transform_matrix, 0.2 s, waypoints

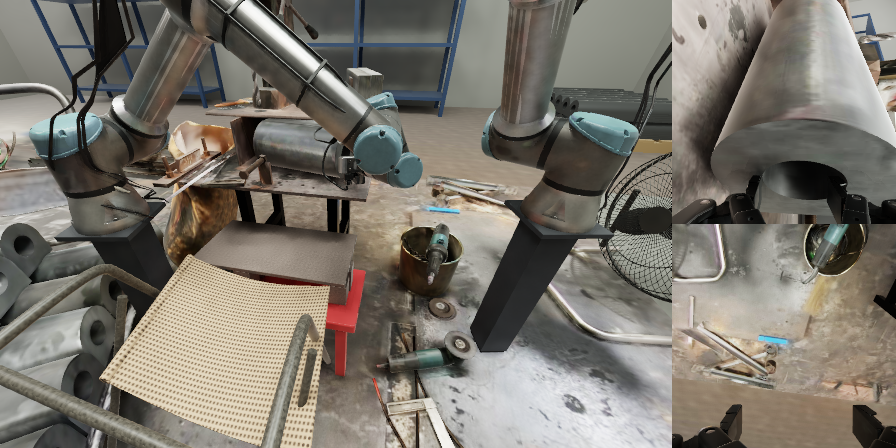R 372 -603 435, 50 -1 -87, 2 100 0, 88. L 250 -40 76, 91 35 -22, 23 1 97, 56. Camera -557 5 368, 83 -1 -56, -1 -100 0
right matrix: -0.866 0.020 0.499 0.372 0.018 1.000 -0.008 -0.603 -0.499 0.002 -0.866 0.435; gripper: 0.088
left matrix: -0.341 0.228 0.912 0.250 0.937 0.009 0.348 -0.040 0.071 0.974 -0.217 0.076; gripper: 0.056

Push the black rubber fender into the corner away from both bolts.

left matrix: -0.353 0.229 0.907 0.257 0.933 0.016 0.359 -0.028 0.068 0.973 -0.219 0.082; gripper: 0.058
